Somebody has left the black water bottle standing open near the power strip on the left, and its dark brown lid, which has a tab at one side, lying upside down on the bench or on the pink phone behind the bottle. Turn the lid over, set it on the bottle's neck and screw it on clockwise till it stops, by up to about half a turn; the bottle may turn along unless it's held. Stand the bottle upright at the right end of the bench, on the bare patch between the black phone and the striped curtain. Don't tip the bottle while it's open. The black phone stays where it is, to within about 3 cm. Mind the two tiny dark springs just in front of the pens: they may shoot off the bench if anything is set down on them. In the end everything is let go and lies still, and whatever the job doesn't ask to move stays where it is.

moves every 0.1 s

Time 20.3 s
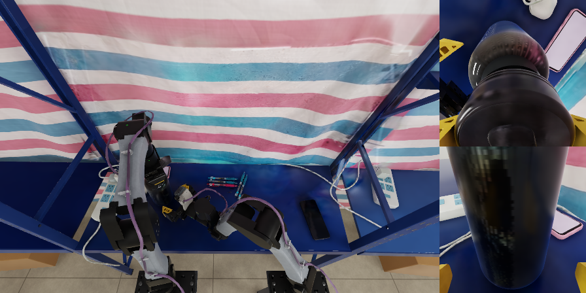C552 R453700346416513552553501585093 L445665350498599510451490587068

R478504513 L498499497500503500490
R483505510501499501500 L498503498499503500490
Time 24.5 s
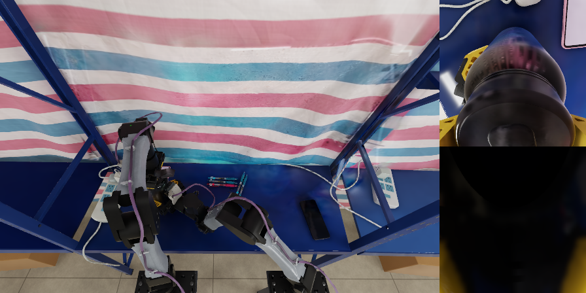C552 R442702352415508552552502585090 L444673349499600499514501599068

L500503503500539498490
L501504503500539498490
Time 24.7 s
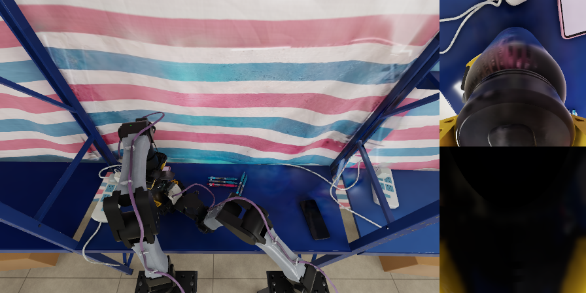C552 R442702352415508552552502585090 L444673349499600499532502595068

L501504503500540498490
L500505504500540499490
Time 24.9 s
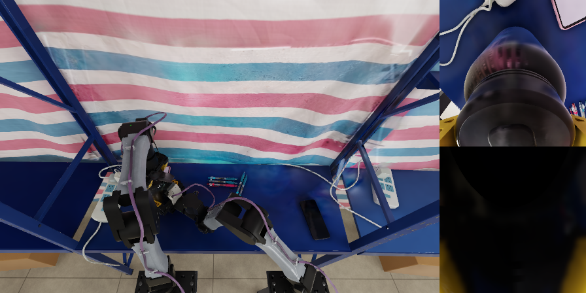C552 R442702352415508552553502585090 L444673349499600498548502588068

L500507504500541499490
L501508503500542498490
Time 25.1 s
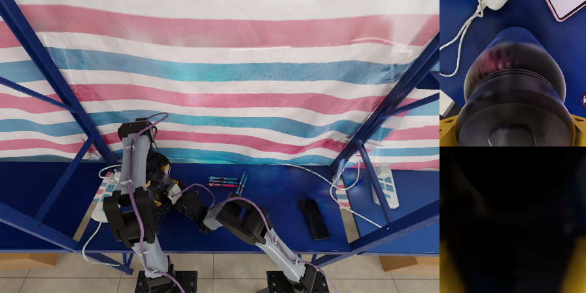C552 R442702352415508553553502585090 L443673349499600499562501578068

L501506503500542498490
L501507503500543498490
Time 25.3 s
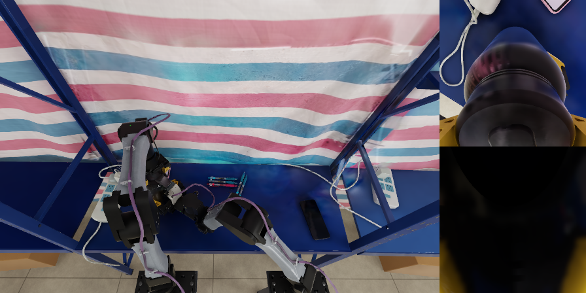C552 R442702352416509554554502584090 L443673349500600499573501569068

L501507504500544498490
R500500496500496500490 L500500500500500500490
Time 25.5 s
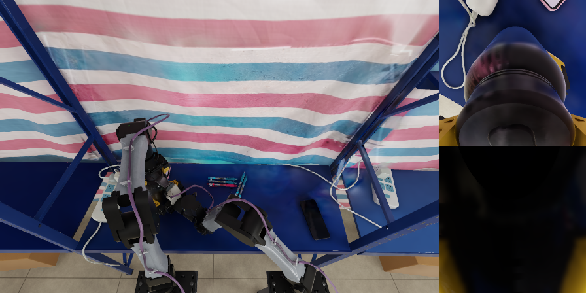C552 R442702352418509557557501582090 L443673349501600499575500566068

R500500496500494500490 L500500500500500500490
R500500496500493501490
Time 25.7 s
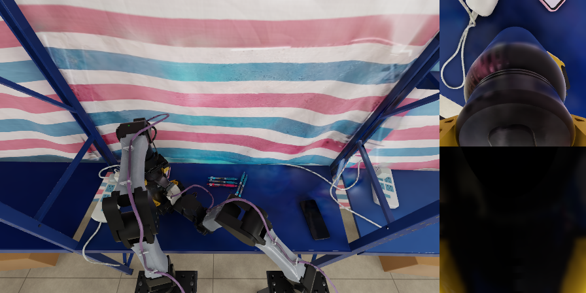C552 R442702353417509555556501583090 L443673349501600499574500567068

R500500496500495501490
R499500495500496501490
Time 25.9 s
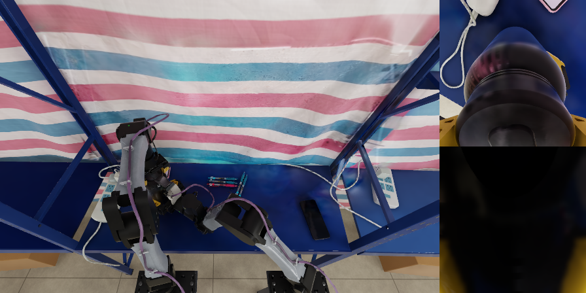C552 R442702353416509554554501584090 L443673349501600499573500568068

R500500495500497501490 L501500500500504500490
R500500495 L500500500500504500490
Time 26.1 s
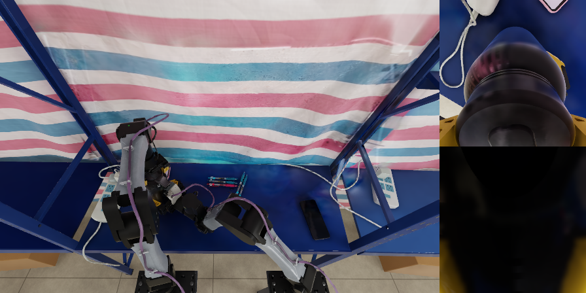C552 R442702353416509554554501584090 L443673349501600499573500568068

R500500496 L500500500500505500490
R500500496 L500500499500505500490
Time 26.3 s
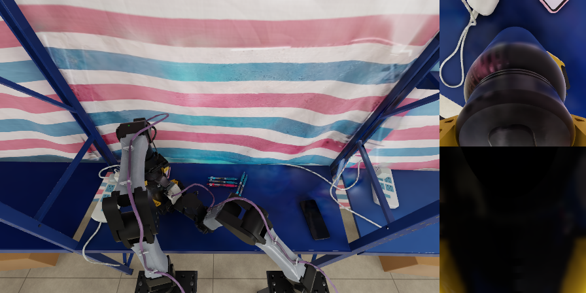C552 R442702353416509553554501584090 L443673349501600499573500569068

R500500496 L501500499500505500490
R500500496 L501500500500505500527
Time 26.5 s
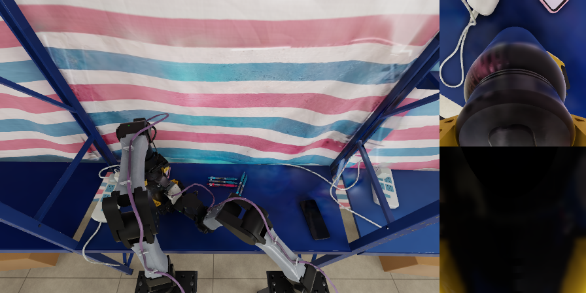C552 R442702353416509553553501585090 L443673349501600499573500568072

R500500496 L500500500500505500527
R499500496 L500500500500504500518
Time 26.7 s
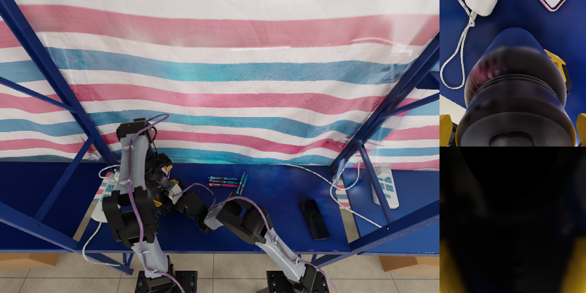C552 R442702352414508551551501586090 L443673350501600499575500566093

hold
hold
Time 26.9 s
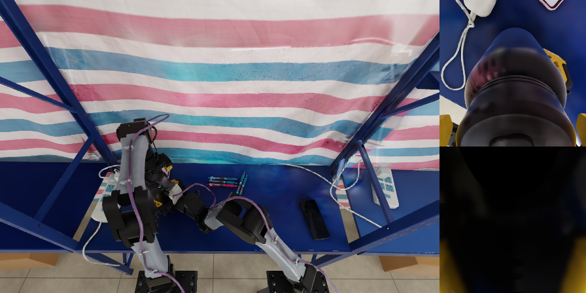C552 R442702352414508551551501586090 L443673350501600498576500565093

hold
L500493499502499501500
L500488500503499501500
R499495501501502501490 L500468500512499502500
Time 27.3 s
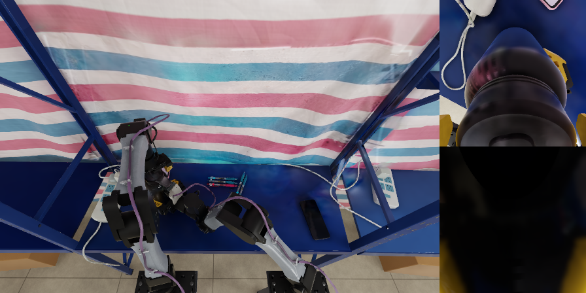C552 R442702352414508551551501586090 L443673349501600498576500564093

R498490501501501503490 L500449502522499504500
R498465502506501510490 L492435503527499505500
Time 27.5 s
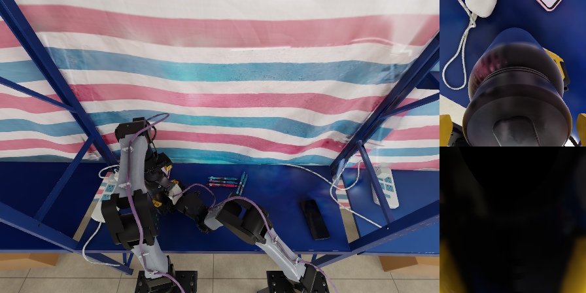C552 R442702352415508551552501586090 L443669349500600504577498564093

R496440503510501516490 L484428504528499506500
R497422503512501519490 L466433506528499509500
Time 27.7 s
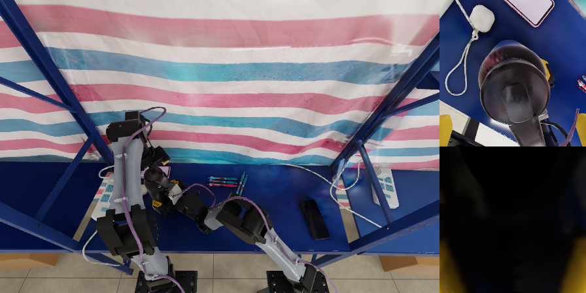C552 R442702352415508551552501586090 L441658349497598518577491563093

R498404503513501521490 L450442504527499511500
R499386504513501520490 L443447501521499512500
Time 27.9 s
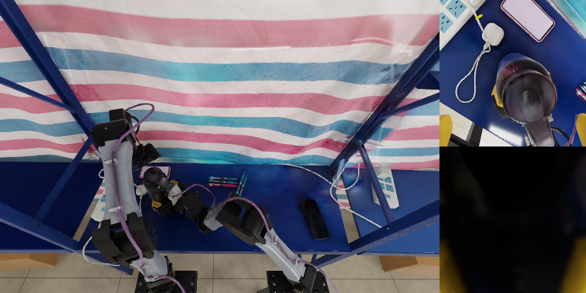C552 R442702352414508551551501586090 L433652347493597525575489565093

R501367506513501520490 L441443505519501513500
R505357507513502521490 L456449510517503513500
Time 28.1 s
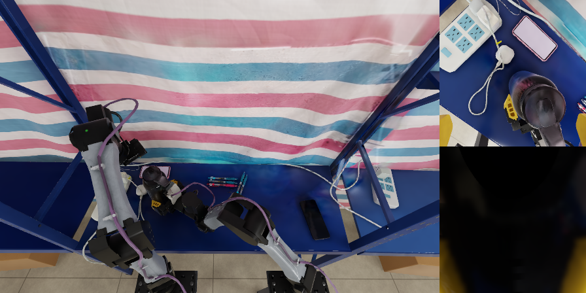C552 R442700352415512551551501586090 L423643347485593534575488565093

R510348507515504523490 L471467508512503510500
R527360509515510525490 L487487506506503506500
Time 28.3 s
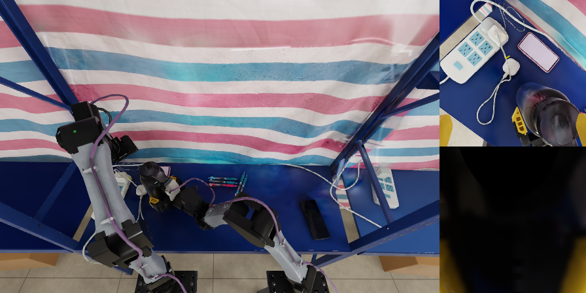C552 R442691352415511551552501586090 L419640347482591537576489564093

R544380512514517524490 L493490507505502504500
R570402516512527523490 L495490508506501503500
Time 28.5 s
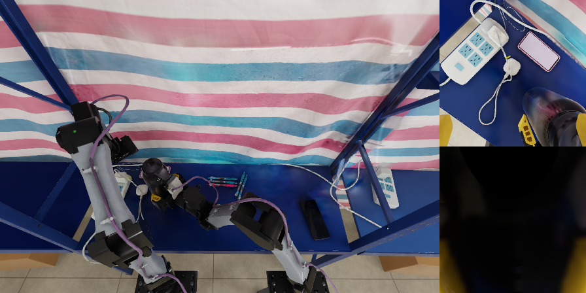C552 R447687351418511556556500583090 L419640347482591537577490563093

R587413521511535523490 L495490508506500503500
R600412524512541524490 L495490508506500503500
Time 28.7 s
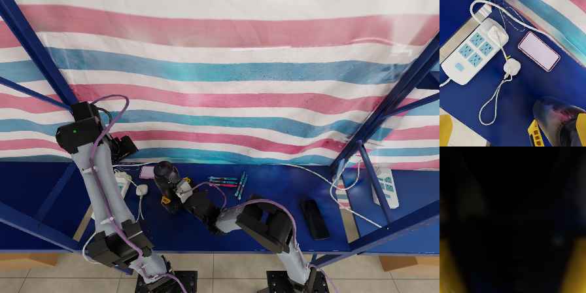C552 R460694351427519566567498575090 L419640347482591537577490562093

R606402529515545528490 L495490508506500503500
R610392533519548531490 L495490508506500503500
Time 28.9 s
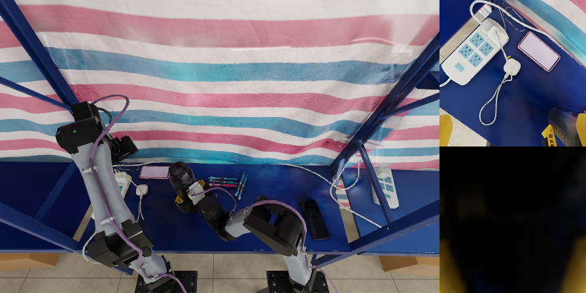C552 R476696353442523578579494561090 L419640347482591537578490562093

R611391533521549532490 L496491508506500502500
R612398530522549531490 L496491507505500502500
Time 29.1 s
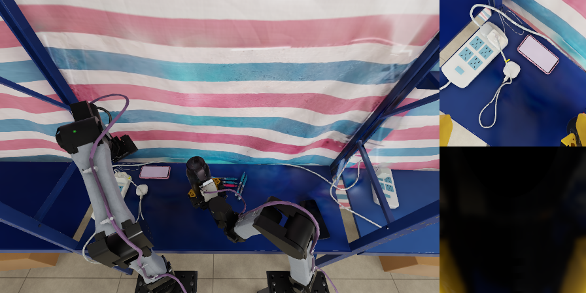C552 R492692357459519589590493543090 L418639348481590539578490562093

R613410526521549528490 L497493505504499502500
R614422522520549525490 L498495502
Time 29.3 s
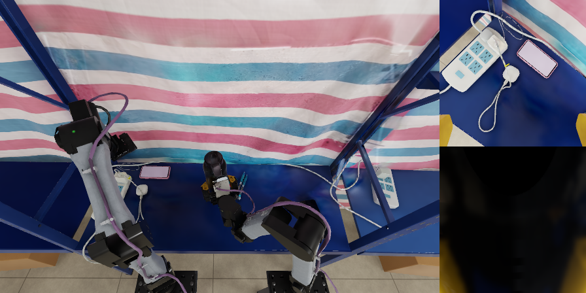C552 R508688361479515597597493522090 L418638348480589541578489562093

R615431518519549523490
R615435515519548521490
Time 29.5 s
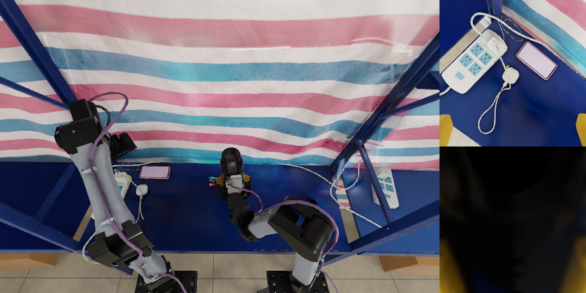C552 R524687363500514599600492501090 L418637349479588542578489562093

R615439513520548519490
R614441510521547518490
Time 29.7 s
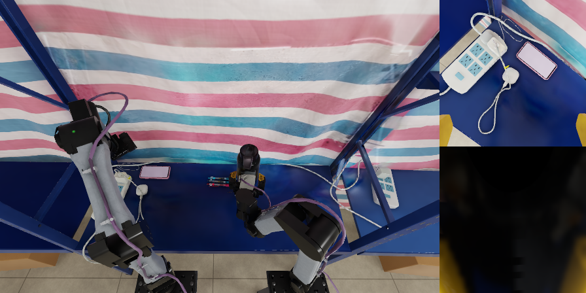C552 R541686366522512597597492479090 L418637349479588542578489562093

R613446507521547515490
R611449504521546513490
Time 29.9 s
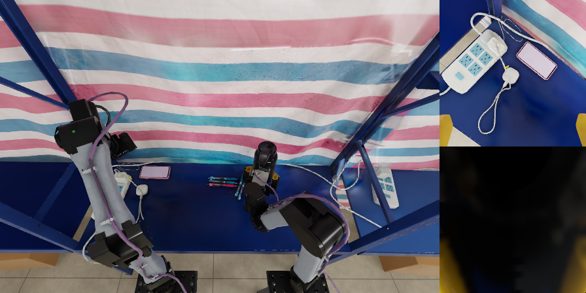C552 R559685368543511590590493458090 L418637349479588542578489562093

R610451502521545511490
R605452503521544510490
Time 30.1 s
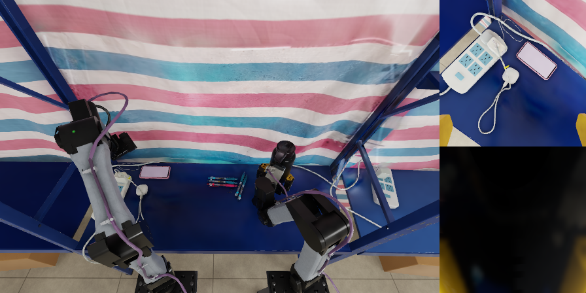C552 R576684368561509579579494439090 L418637349479588542578489562093

R600453506521543508490
R582461507519537506490
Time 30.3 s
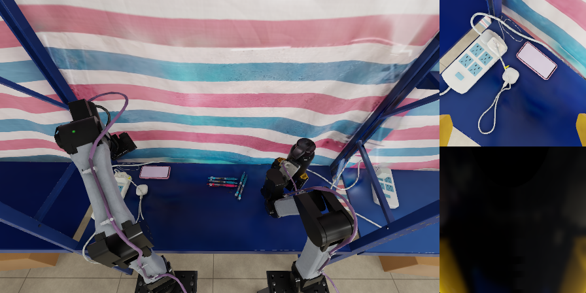C552 R591680369576506565565500424090 L418637349479588542578489562093

R567473505515531503490
R543490501511521502490
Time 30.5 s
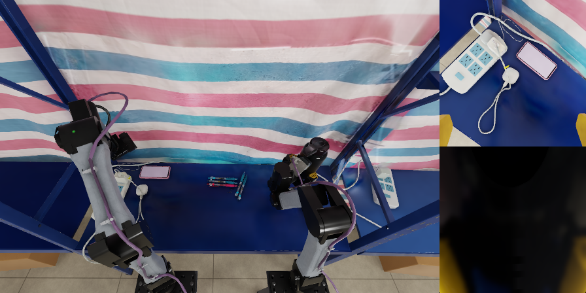C552 R602681370584506553553501415090 L418637349479588542578489562093

R527498501510515502490
R514505502512509502490
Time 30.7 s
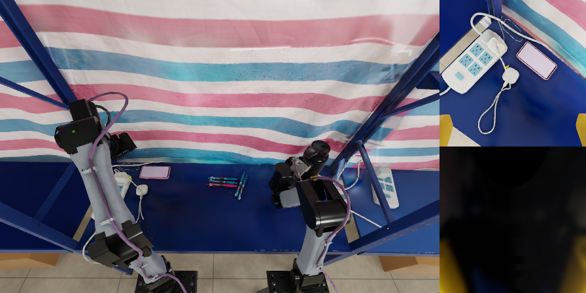C552 R604687369586508550550496413090 L418637349479588542578489562093

R510507504516507502490
R508506504519507502490
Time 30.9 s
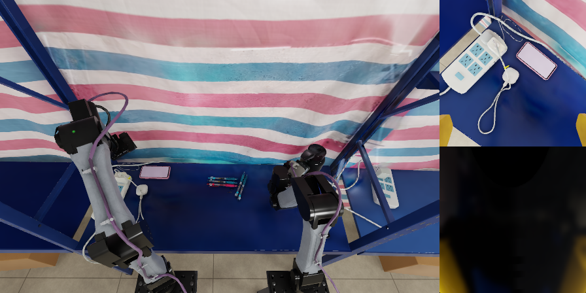C552 R604695369587509549550493414090 L418637349479588542578489562093

R508504504520507502490
R508493504521507502490
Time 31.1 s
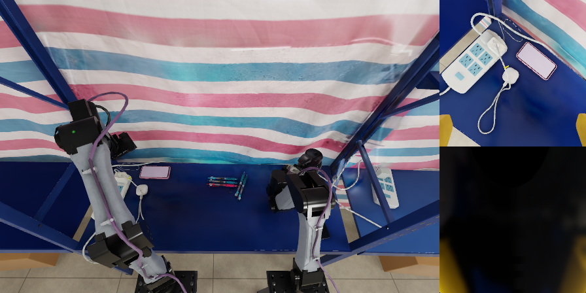C552 R604701369587509549550493413090 L418637349479588542578489562093

R507485505521506502490
R507487505514505501490
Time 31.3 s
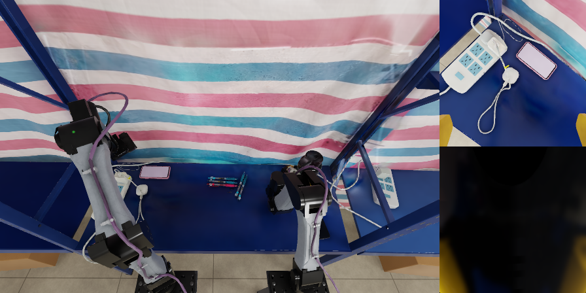C552 R604702369587508549549497413090 L418637349479588542578489562093

R506494503507504501490
R506497502503504500490
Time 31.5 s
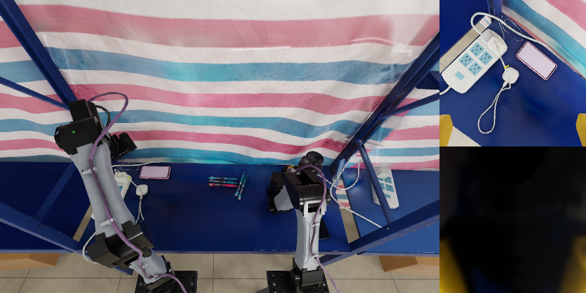C552 R604703369587507549549499413090 L418637349479588542578489562093

R506499502501504500490
R506499502500504500490
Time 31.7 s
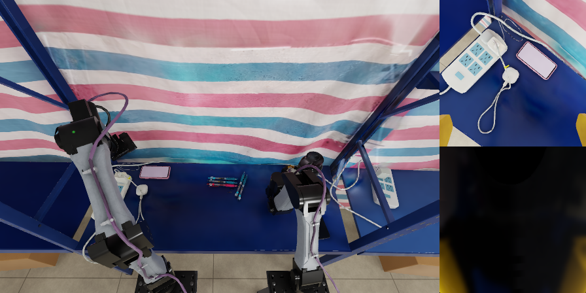C552 R605703369587507548549500413090 L418637349479588542578489562093

R506499502500504500490
R506499502500503500490
R506499502500503500490
R506499502500503500490
R506499502500503500490
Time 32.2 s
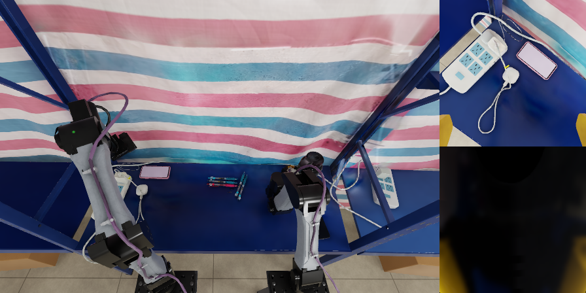C552 R605703369587507548548500412090 L418637348479588542578489562093

R506499503
R505499502
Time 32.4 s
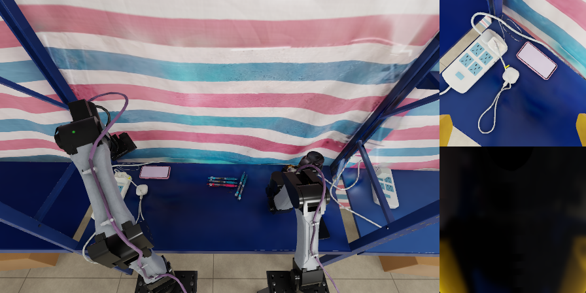C552 R605703369588506547547500412090 L418637348479588542578489562093

R504499501
R503499499
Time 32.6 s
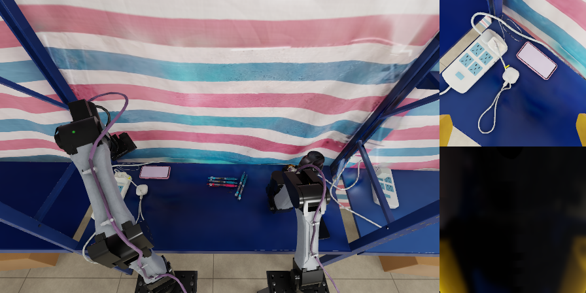C552 R605703370588507547547500412090 L418637348479588542578489562093

R502499499
R502499499
R502499499
R501499499
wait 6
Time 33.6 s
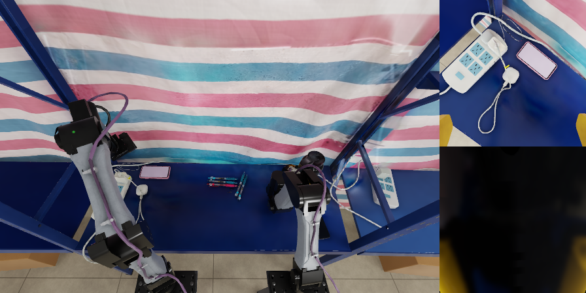C552 R606703370588507547547501412090 L418637348479588542578489562093

R500500499499501500514
R500500500499501500505
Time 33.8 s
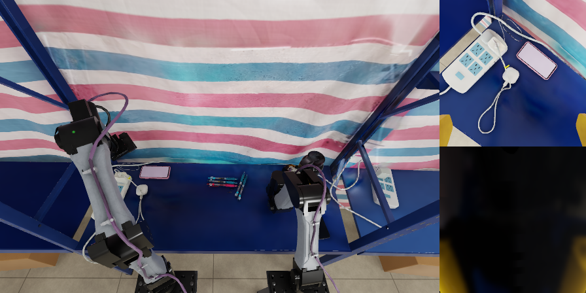C552 R606703370588507546546500411091 L418637348479588542578489562093

hold
R498500500
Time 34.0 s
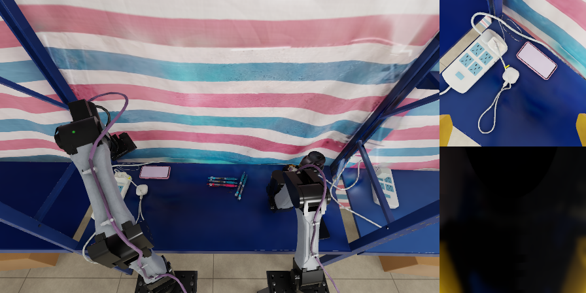C552 R606703369589507545545499411093 L418637348479588542578489562093

R488499496
R479499492
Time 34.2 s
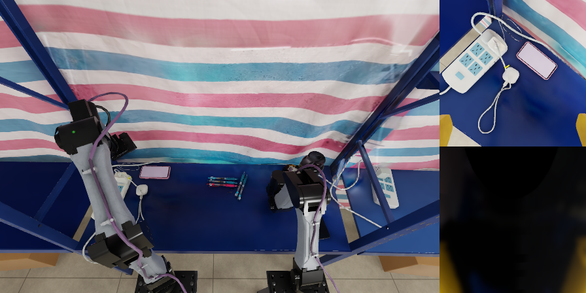C552 R606703369589507545545499411093 L418637348479588542578489562093

R466495484500498500500
R454490478501495500500
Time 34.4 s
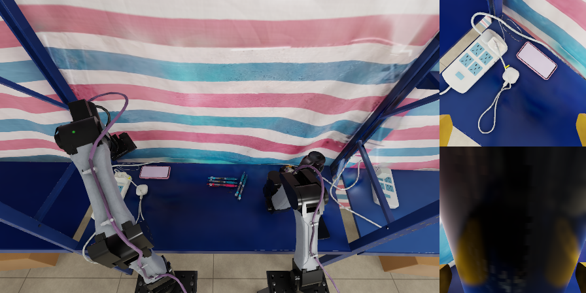C552 R600702367588507546546498411093 L418637348479588542578489562093

R459476479502489500500
R470465483502484501500
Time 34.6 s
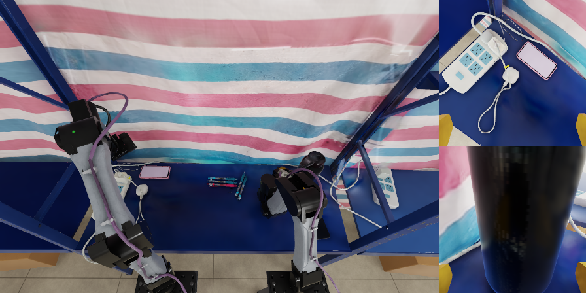C552 R593699364585506552552498414093 L418637348479588542578489562093

R485466489502485501500
R492473497501485501500
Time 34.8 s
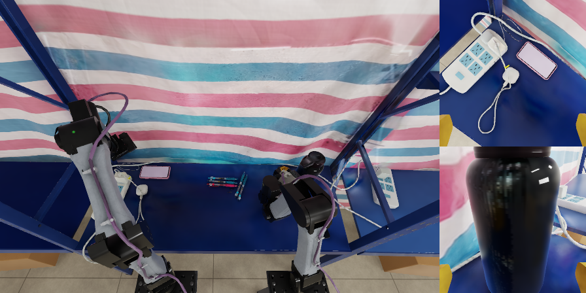C552 R592691361583505555555503416093 L418637348479588542578489562093

R492490503498487500500
R492502504495490499500
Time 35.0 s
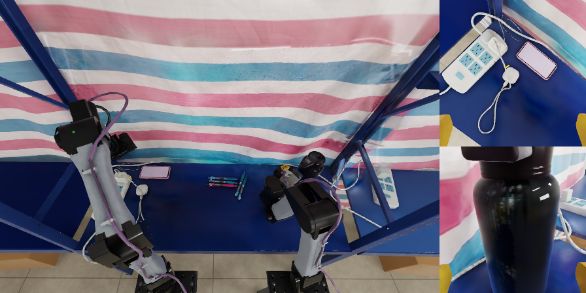C552 R592689362581505558558503418093 L418637348479588542578489562093

R493505504495492499500
R494504503496493499500
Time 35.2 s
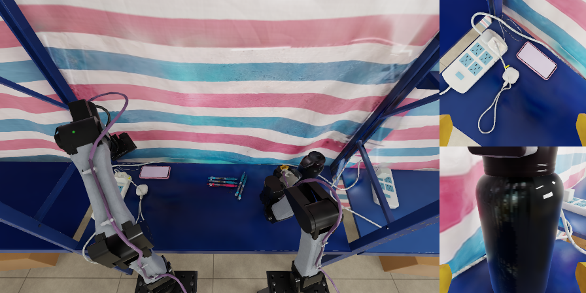C552 R592689362581505559559502419093 L418637348479588542578489562093

R494503502497493499500
R495503502498494500500
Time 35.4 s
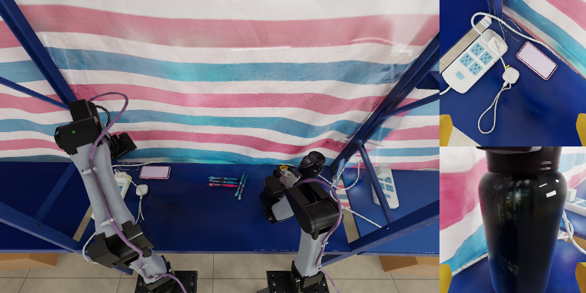C552 R591690362580506560560500420093 L418637348479588542578489562093

R496502501499495500500
R496499502500497500500
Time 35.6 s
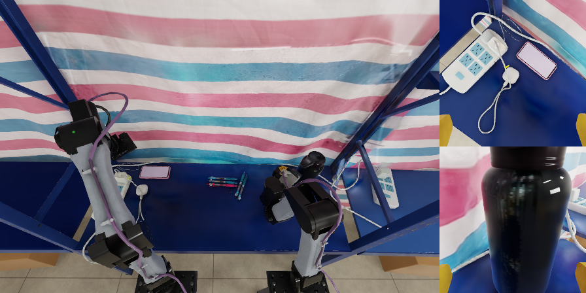C552 R591690362578507562562499421093 L418637348479588542578489562093

R497499501
R499498500
